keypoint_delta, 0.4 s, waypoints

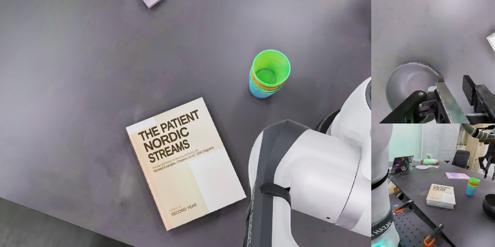R 252 813 92, 8 99 -11, -97 10 20, 31. Camera 1061, 0 98 22, 100 0 0

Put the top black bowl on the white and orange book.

R506614577525495536517502537
